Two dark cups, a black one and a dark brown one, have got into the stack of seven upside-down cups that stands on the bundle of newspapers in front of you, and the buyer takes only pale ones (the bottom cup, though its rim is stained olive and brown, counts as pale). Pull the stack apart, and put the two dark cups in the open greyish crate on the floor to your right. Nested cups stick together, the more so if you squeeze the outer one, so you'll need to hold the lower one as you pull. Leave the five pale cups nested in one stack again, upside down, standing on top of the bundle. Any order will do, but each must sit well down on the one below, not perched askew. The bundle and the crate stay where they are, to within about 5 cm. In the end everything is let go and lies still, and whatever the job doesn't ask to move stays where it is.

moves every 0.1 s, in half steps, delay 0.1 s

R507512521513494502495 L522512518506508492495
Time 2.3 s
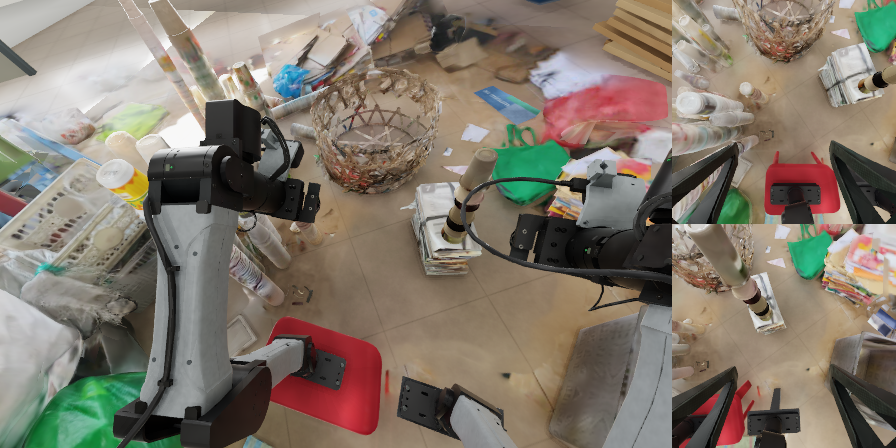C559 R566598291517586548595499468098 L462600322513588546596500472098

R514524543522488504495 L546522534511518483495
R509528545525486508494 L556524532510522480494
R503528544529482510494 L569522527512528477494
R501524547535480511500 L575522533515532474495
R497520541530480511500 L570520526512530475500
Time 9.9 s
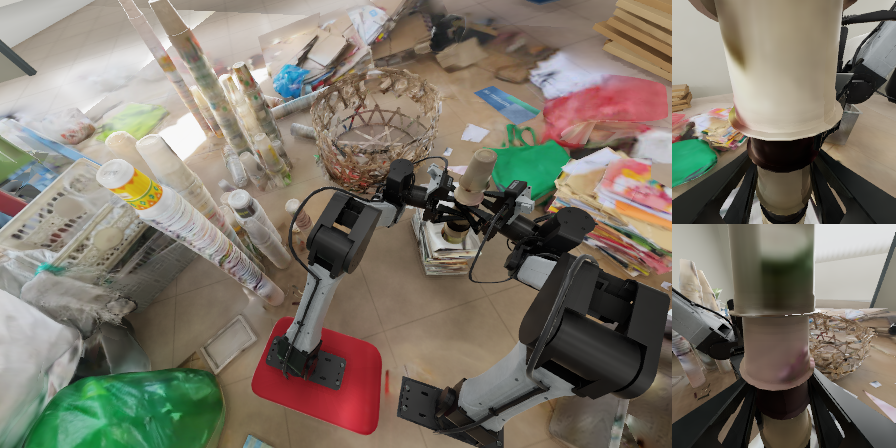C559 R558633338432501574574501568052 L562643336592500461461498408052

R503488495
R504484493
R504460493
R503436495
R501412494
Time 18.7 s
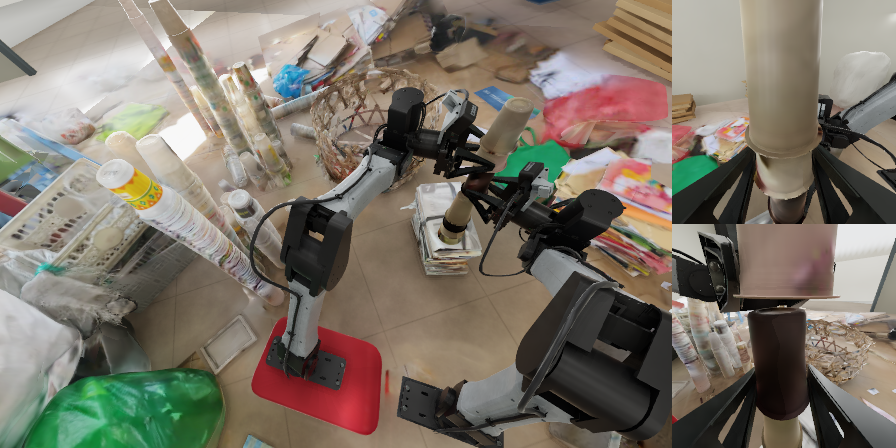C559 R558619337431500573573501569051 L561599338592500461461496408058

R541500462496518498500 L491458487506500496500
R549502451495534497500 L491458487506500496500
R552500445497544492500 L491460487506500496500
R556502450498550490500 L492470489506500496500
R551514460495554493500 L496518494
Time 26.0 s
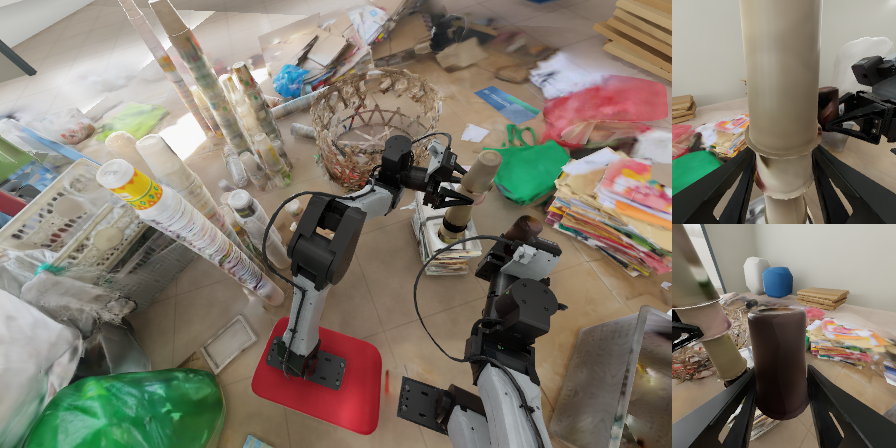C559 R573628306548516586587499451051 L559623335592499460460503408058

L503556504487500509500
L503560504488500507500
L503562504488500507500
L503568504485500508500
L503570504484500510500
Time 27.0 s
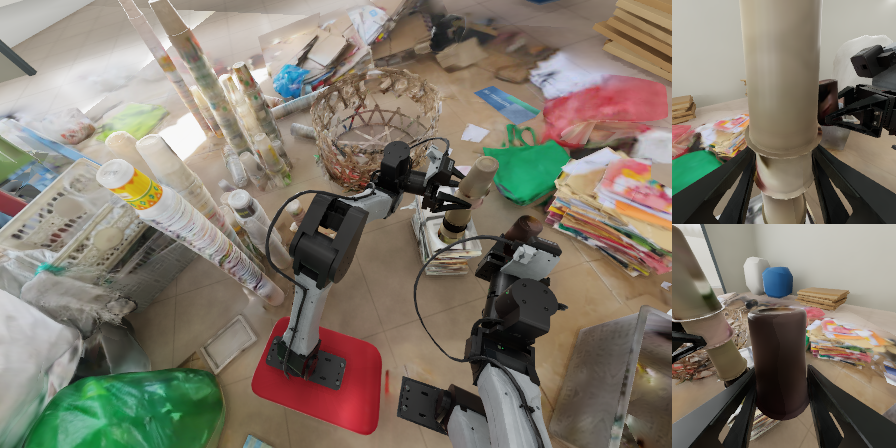C559 R573628306548516586587499451051 L558626334592499460460504408058

L504580506485498508500
L504582506484498510500
L504586504480498513500
L500500500500500500500
hold
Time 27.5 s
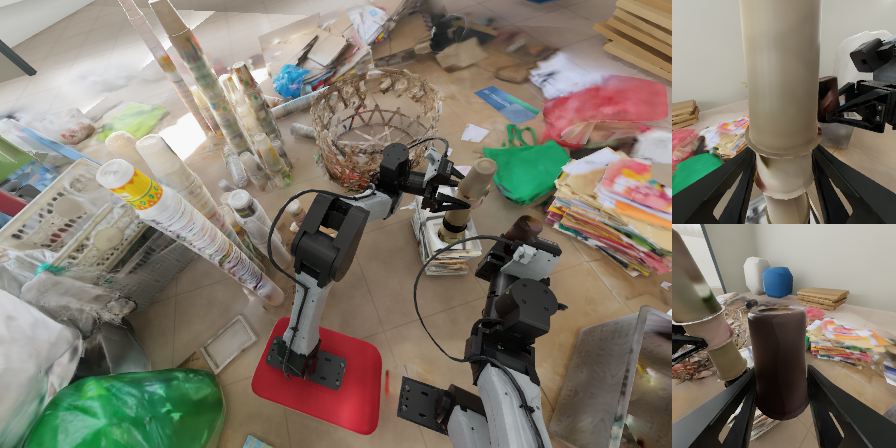C559 R573628306548516586587499451051 L558626335592498460460508409058

hold
L500504500
L500504500
L502492501493500505500
L501478503484500510500
L503476508484500510500
L505478513490498506500
L505478513495498502500
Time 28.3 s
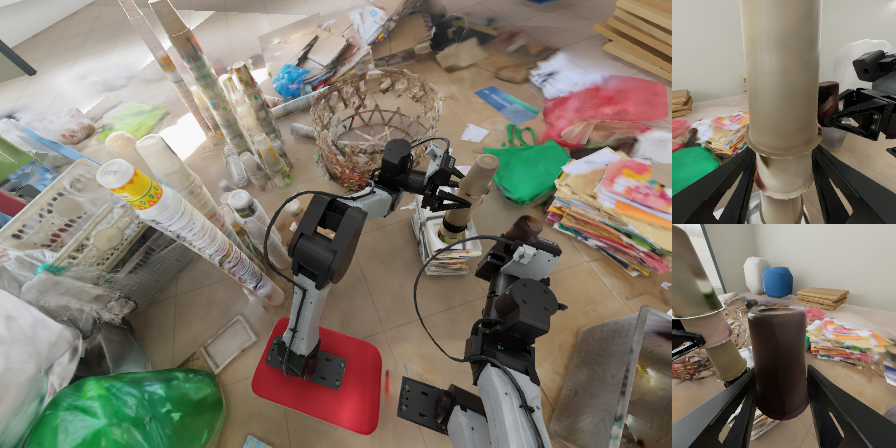C559 R573628306548516586587499451051 L558626335592500460460497408058

L502480510
L503482508
L503486508
L503486508
L503486508
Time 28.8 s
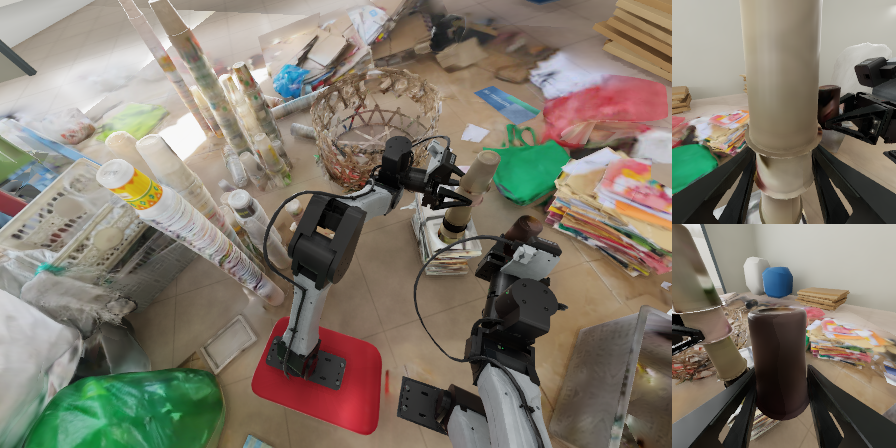C559 R573628306548516586587499451051 L558624336592500460460495408058

L502490505
L501496503
hold
hold
L500504504
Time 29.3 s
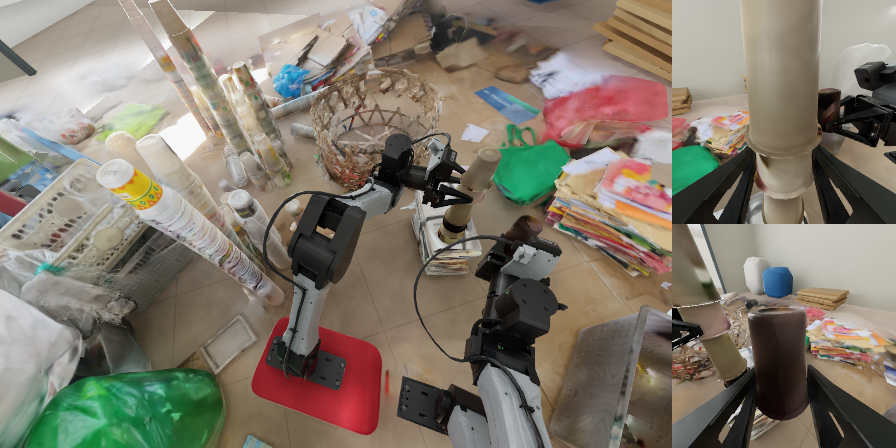C559 R573628306548516586587499451051 L558623336592500460460496408058

L497510505
L497516505
L500524504
L502528501
L502536501496502504500
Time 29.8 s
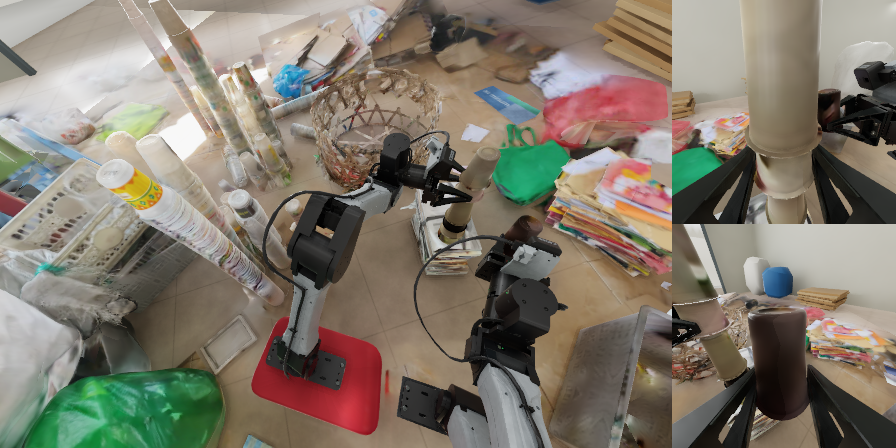C559 R573628306548516586587499451051 L558622337592499461461499408058

L502544501493500505500
L502544501496500504500
L502550501
L502556501496500504500
L502558501494500504500
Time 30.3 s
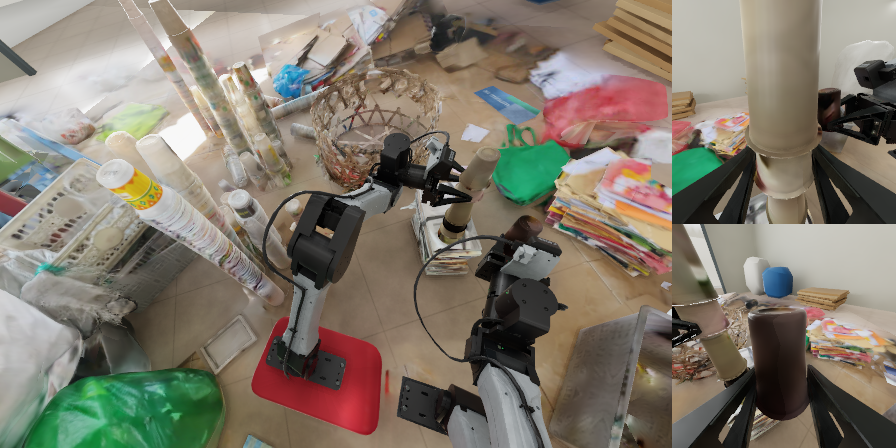C559 R573628306548516586587499451051 L558623337592500461461499408058

L502564501493502505500
L502572501487502509500
L501574498487500509500
L501570498488500507500
L499572497489502508500
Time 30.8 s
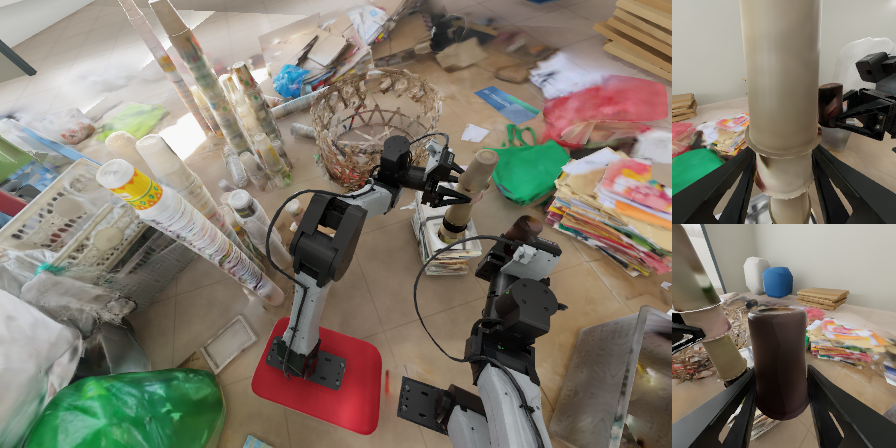C559 R573628306548516586587499451051 L558624337592499461461502408058

L499576497486502511500
L499578497487502509500
L499574497490500506500
L498574495488500507500
L498576495484502510500
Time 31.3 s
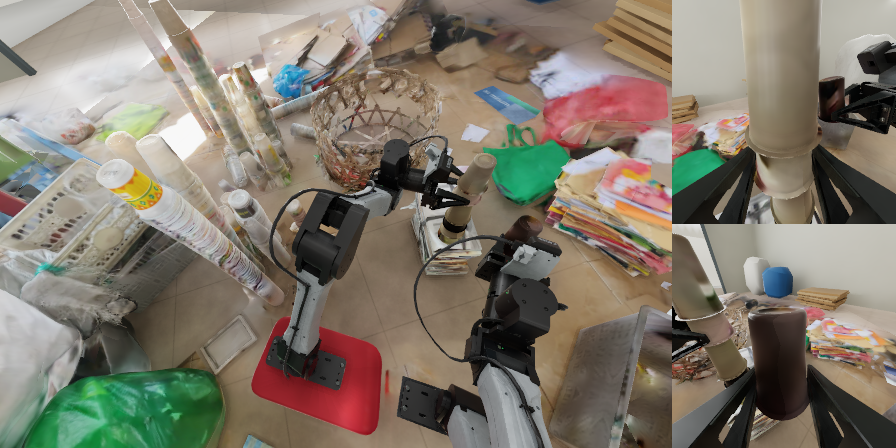C559 R573628306548516586587499451051 L558627337592499461461504408058

L500576496484502510500
L498576495484500510500
L498574495487500509500
L498574495487502509500
L498574495487502509500
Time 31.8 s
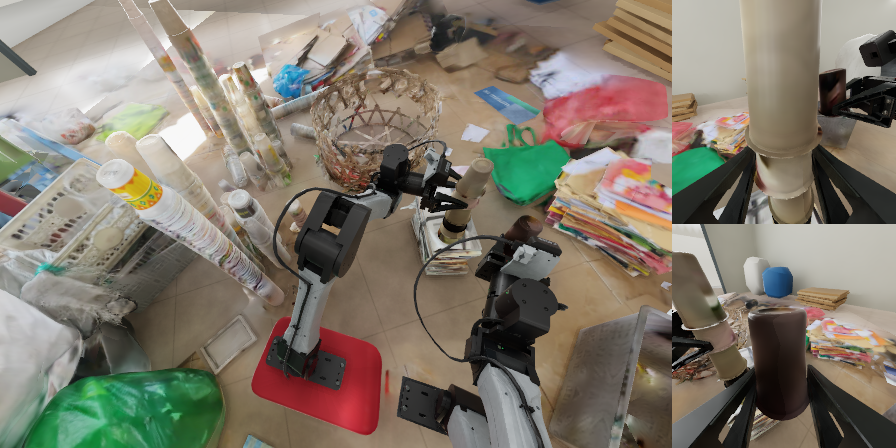C559 R573628306548516586587499451051 L558631337592499461461503408058

L498576495487502509500
L498574495488500507500
L496572494489500508500
L496570494484500510500
L497564492487502509500
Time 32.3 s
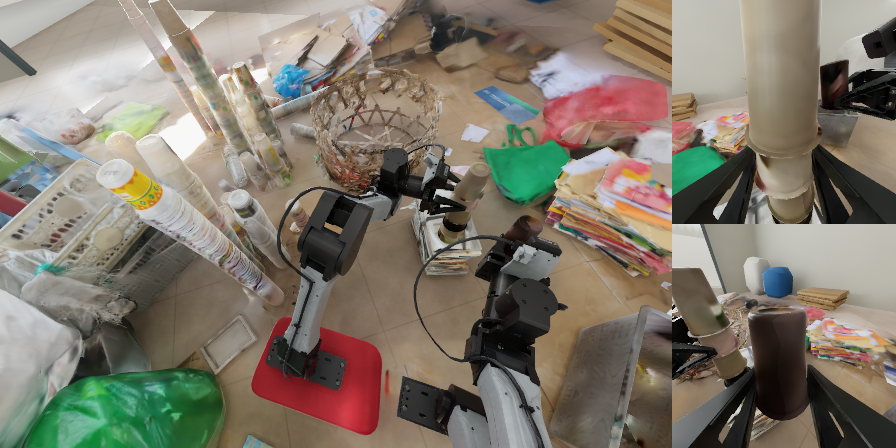C559 R573628306548516586587499451051 L559634338592499461461503408058

L496560494487502509500
L496560494487500509500
L496560494487502509500
L498552495488500507500
L500500500500500500500
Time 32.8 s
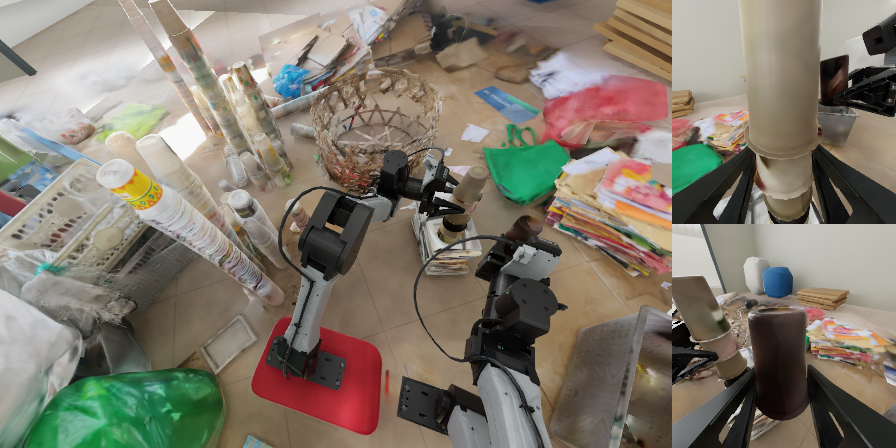C559 R573628306548516586587499451051 L558636337592499460460501408058

L500500500
hold
hold
R522508482493502505500 L500502500
R544514461484502510500 L500506500
R556510450483500512500 L500508500
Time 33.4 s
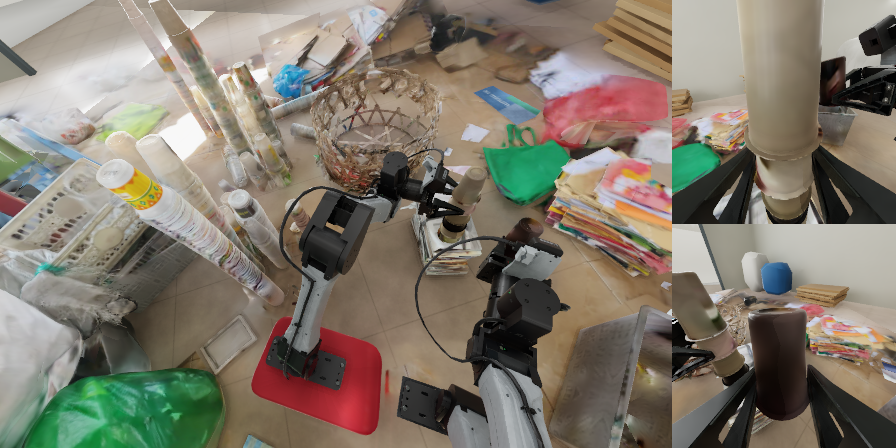C559 R575630304550521584586499449051 L558637337591499459459500409058

R530496470492494507500 L500508500
R526498475492490507500 L500512500
R533508465486490511500 L502516501
R548510452482494513500 L502518501
R529502474490490506500 L501518503
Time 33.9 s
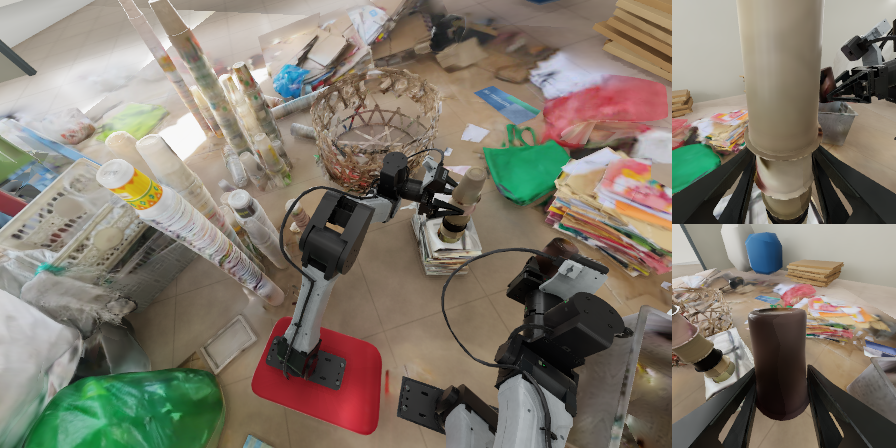C559 R588634291551539577583501444051 L558637337591499459459501409058

R527506478489488508500 L502518501
R535518466483490512500 L502518501
R552520454479492514500 L502518501
R533508474488490507500 L501518503
R533506474488490505500 L502512501
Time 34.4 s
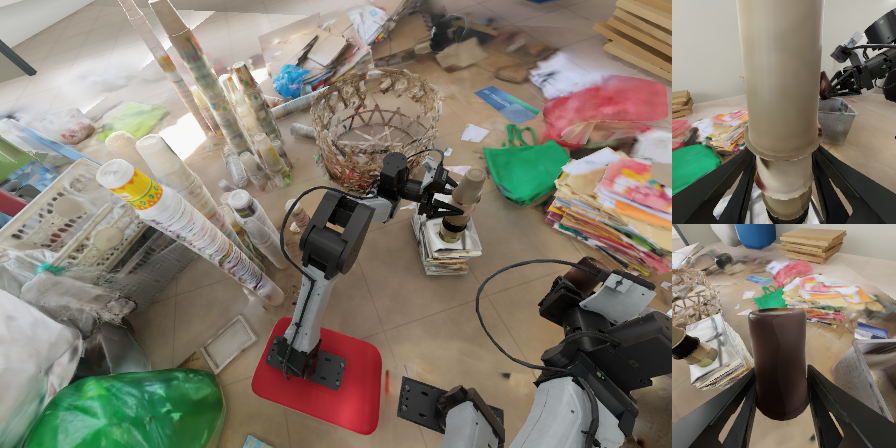C559 R597636283547551572583503444051 L558637337591499459459502409058

R537514465485490508500 L502506501
R555520452480494513500 L502502501
R537514469486492506500 L502502501
R539510470487492505500 L502500501
R544514461485492508500 L501496503
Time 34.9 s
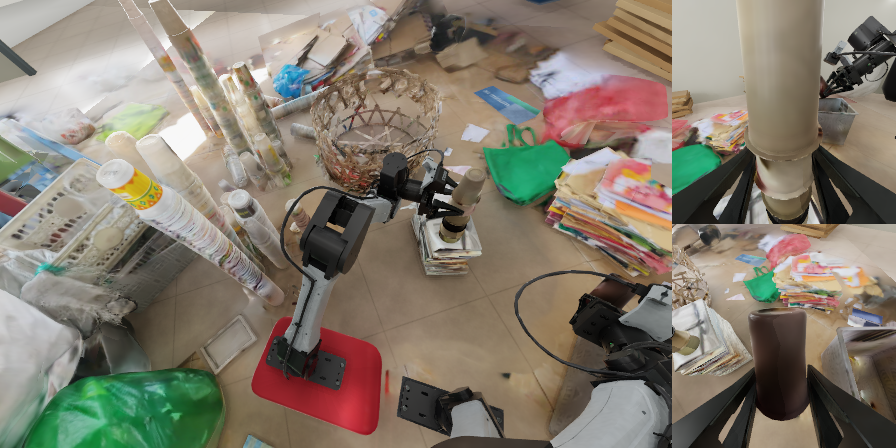C559 R606639275542563565583503444051 L558637337591499459459502409058

R559520449480496513500 L502494501
R541516467486494506500 L502494501
R541516467486494506500 L502494501500500500530
R546520456482496509500 L502492501500500500530
R562526443479498512500 L502490501500498500516
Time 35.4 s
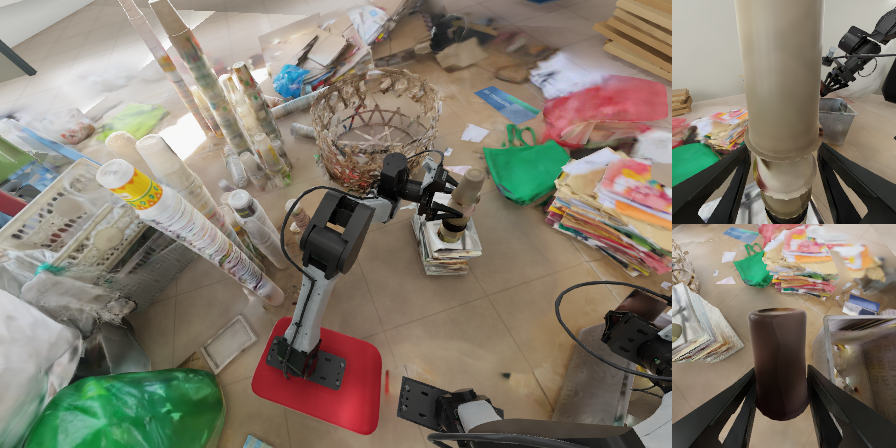C559 R616641265535574557583504444051 L558638337591500459459500409086

R545524458483498507500 L500486500
R546524456480498508500 L500484500
R547526450479498512500 L500484500
R562530437475500514500 L500482500
R544530452481500511500 L500484500
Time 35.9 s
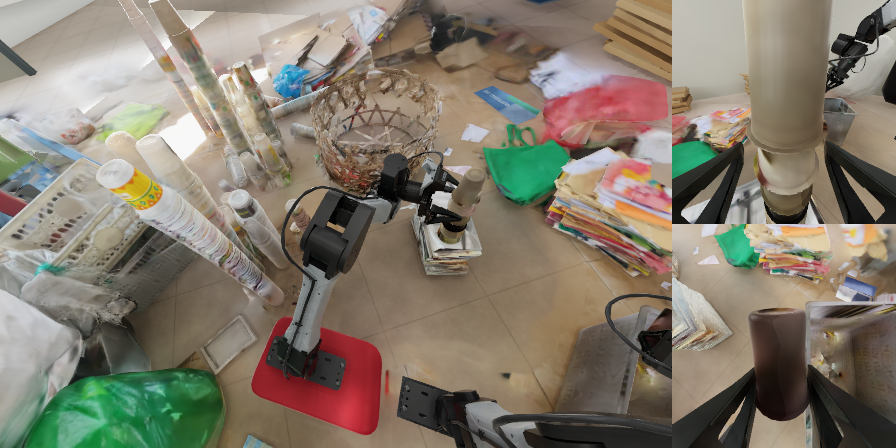C559 R627644256528584546582504443051 L558639337592500460460499408087

R545530453480500508500 L500484500
R548530448479500512500 L500484500
R561534436474502516500 L500484500
R543534450480502513500 L498484499
R544534448480500513500 L493488501
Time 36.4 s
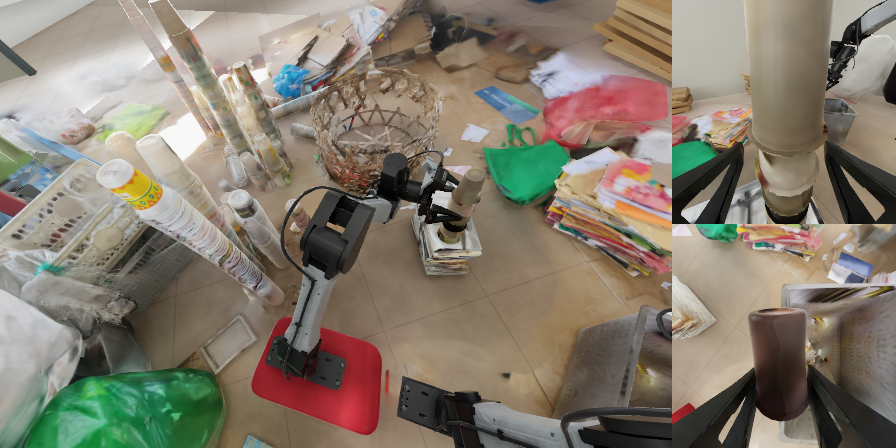C559 R637647248523591536582502443051 L558638337592500460460499408087

R545532444479500516500 L486494506
R560538434474502516500 L480500508
R541540449480502513500 L481504506
R536548449478502513500 L472504506
R537554447475502519500 L462502508
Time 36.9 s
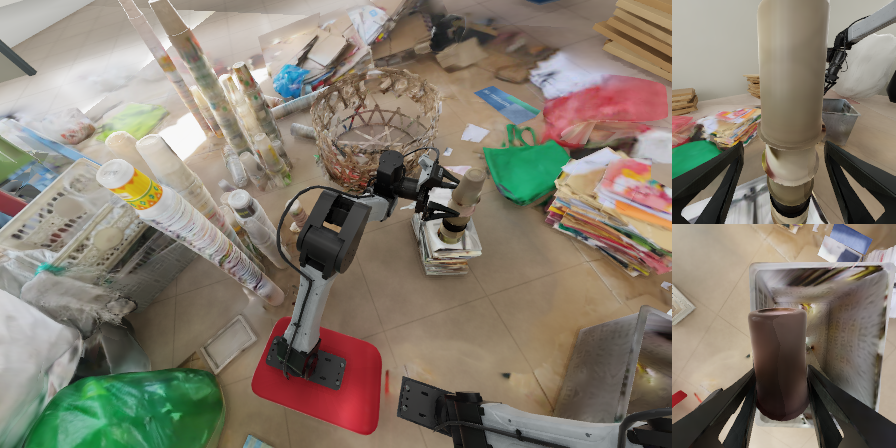C559 R647650239516596524581501442051 L556637339593499462462500407087

R546564443472502520500 L454502511
R538586445476502517500 L454508508
R530596452479502514500 L457516501497504501500
R520600459483502516500 L457524497
R511574470489502513500 L471522495494504504500
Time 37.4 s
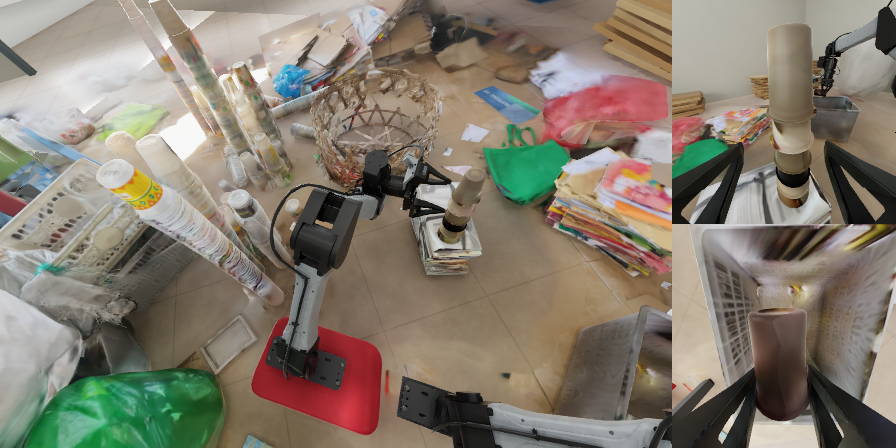C559 R655661231508599510581499441051 L548637343593499464464504407087

R503580475490502511500 L477536493491500505500
R504586479490500511500 L481550488493494505500
R500606482489500513500 L479558488494490504500
R490598484492500516500 L485536495503490499500
R486598488493500514500 L487534500505488498500
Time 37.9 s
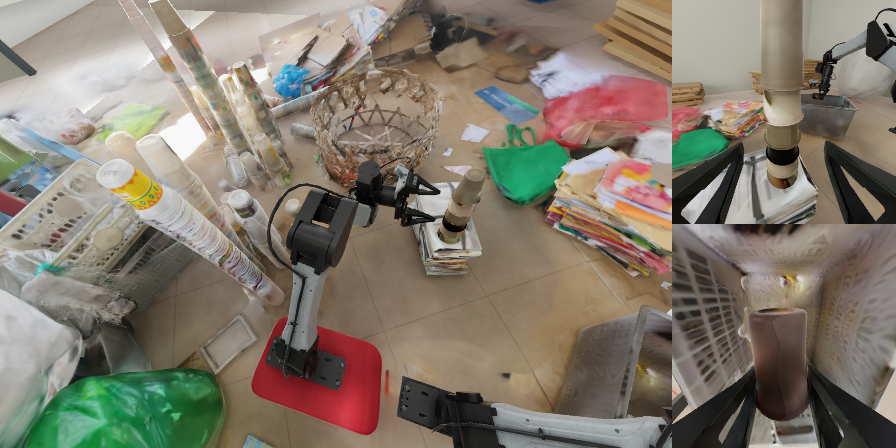C559 R659675227505600503581498441051 L543645341595499468468499405087

R485602490493500514500 L487544500500484500500
R482618491492500516500 L483556498500482500500
R472606493495502520500 L488544501497486501500
R470608494496502518500 L490552502496486503500
R475608497498500513500 L488562501496484503500
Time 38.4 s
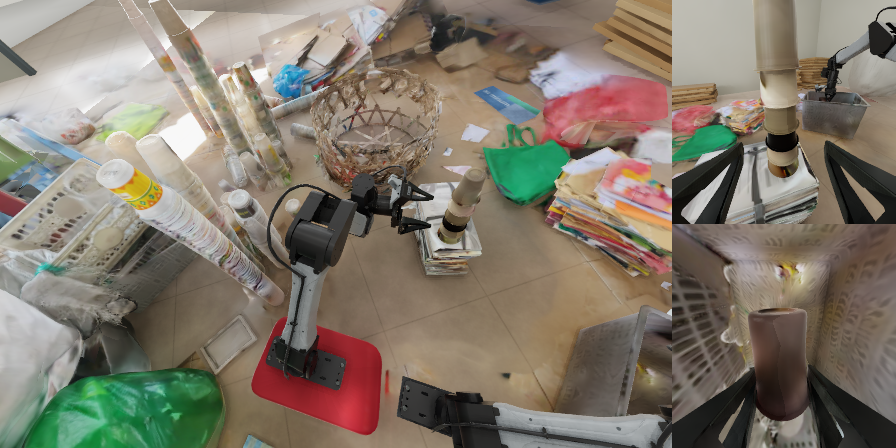C559 R661687226504600500581497441051 L541649340597499475475501403087

R472620497498500513500 L485574499496482503500
R463604497498500517500 L487566503494486504500
R461606498498500517500 L490566502491490505500
R468608497498502513500 L491560500492494503500
R468622497500502513500 L490562497492494503500
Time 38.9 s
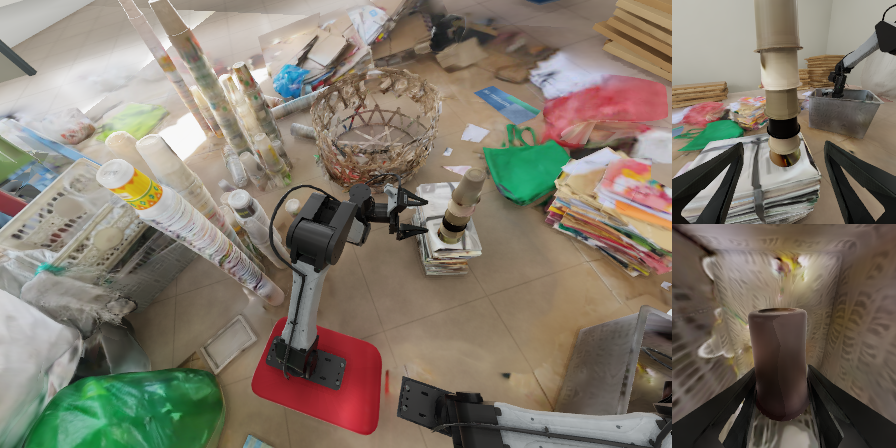C559 R662700226505600500581496441051 L539654339599499483483503401087

R459606497500502518500 L490558497488496505500
R458606499498500517500 L490558497488498505500
R471600499499500511500 L488558496491498505500
R474594498500500509500 L487564494491498505500
R471588499499502511500 L488566492492500503500
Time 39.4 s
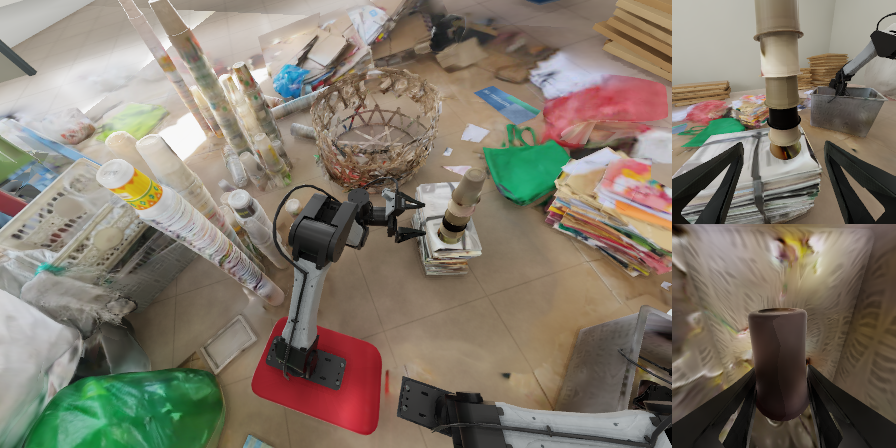C559 R660718226502600500581498441051 L537659339599499485485502401087

R477568497498500508500 L490556493492500503500
R486552497 L494550495489500504500
R487538498500500504527 L495540493491500505500
R485534499499500506527 L496538494491500505500
R483530498499500506513 L496538494491502505500
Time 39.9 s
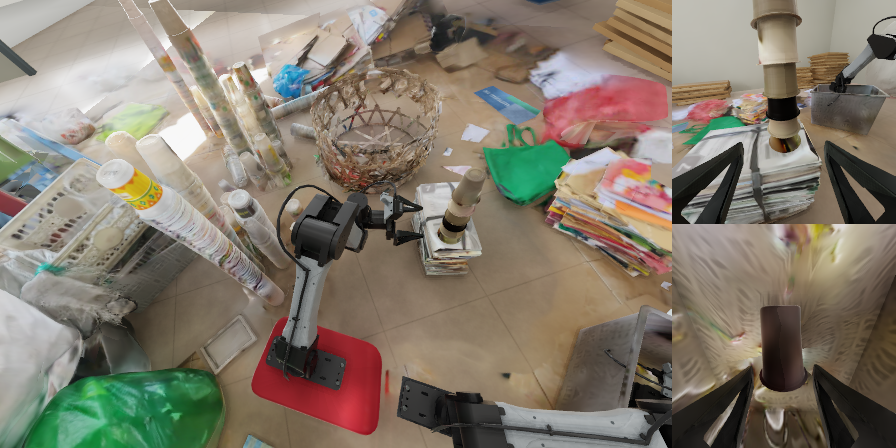C559 R660723226501600500581499441071 L537661339599499486486502401087

R480530499499500506500 L496536496492502503500
R479506498499500506500 L496532496494500504500
R479484498498500508500 L497518496
R479454498498500508500
R486424497
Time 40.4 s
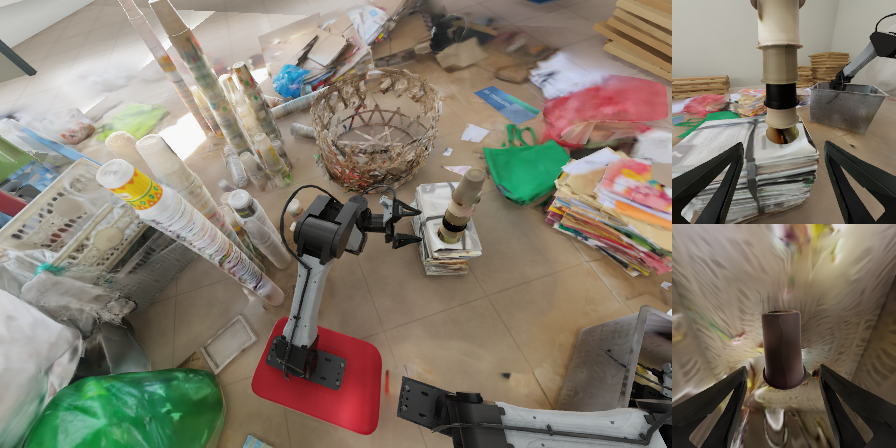C559 R658723226498600500581502441077 L536666338599500486486499401087

R501396498
R512406499499502493500
R510408498501502494500
R495412497
R492406498
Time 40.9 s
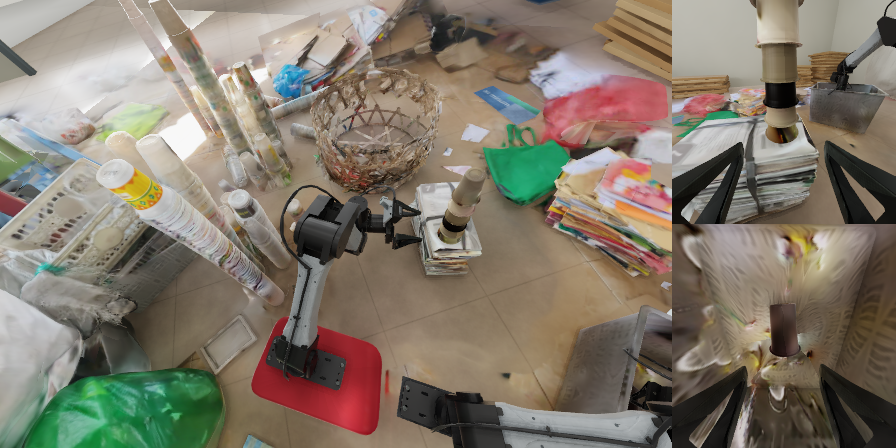C559 R658709226498600500581501441077 L536666338599501486486499401087

R502420501
R511410501499500493500
R510400503499500493500
R511386501500500491500
R518402500502500487500
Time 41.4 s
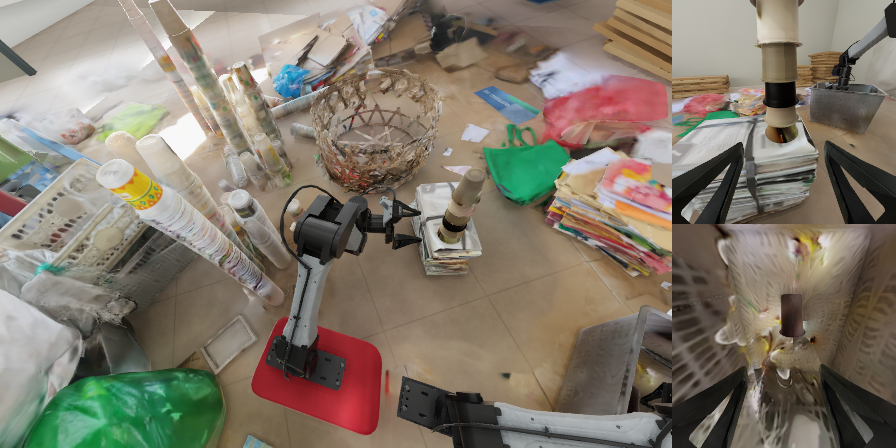C559 R655697226494600500581505441077 L536666338599501486486499401087

R517400502503502486500
R506398505506500487500
R500390509510500489500
R506406510509500487500
R507404512512500486500
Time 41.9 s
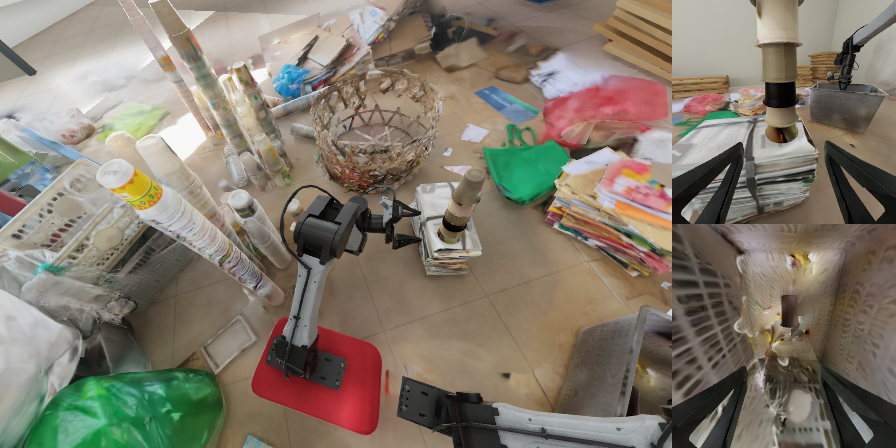C559 R656681226498600501581502441077 L536666338599501486486499401087

R500400513512500488500
R496390516513500487500
R503406513512502486500
R498412530518498482511
R489420548526496484511
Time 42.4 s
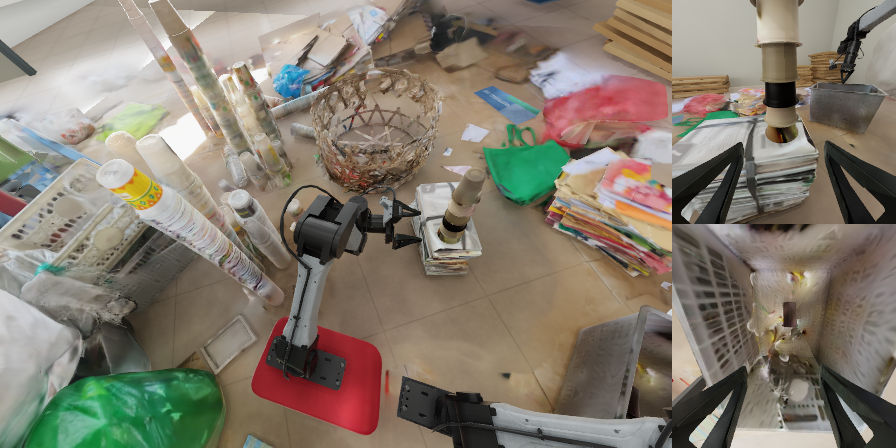C559 R656667229503600506581501441080 L536666338599501486486499401087

R480432550525494490505
R478448567532490489500
R472466584538486490500
R469478581535486493500
R465480588536484491500
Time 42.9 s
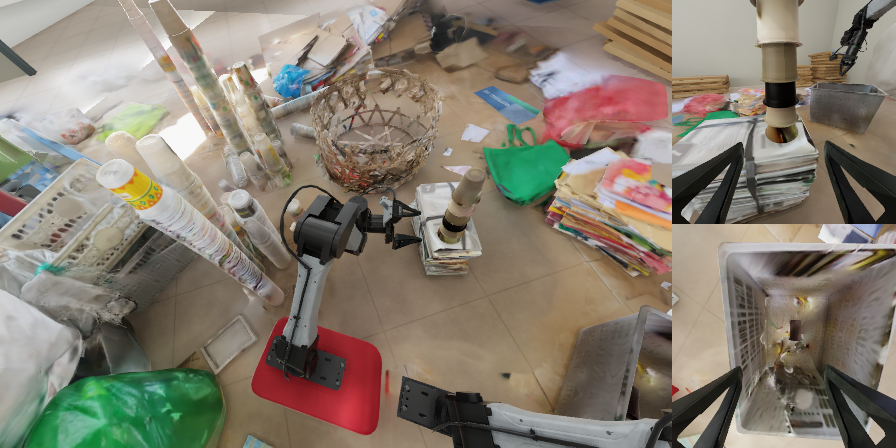C559 R653658237510597521583503444088 L536666338599501486486499401087

R465480592538484490500
R460480590538484492500
R456480594538482495500
R451482594538482495500
R452482588537482494500
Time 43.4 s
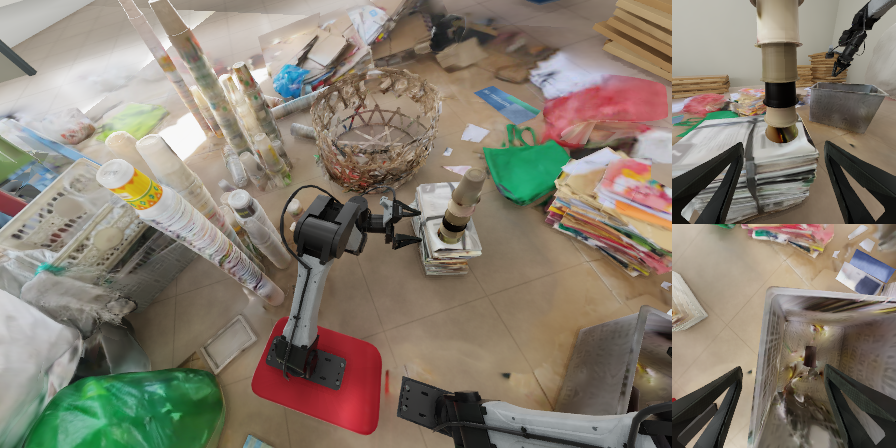C559 R648658254514589543589508455088 L536666338599501486486499401087

R445480589538482496500
R440478589539480497500
R442478585539480497500
R438480585539480497500
R432480583539480497500
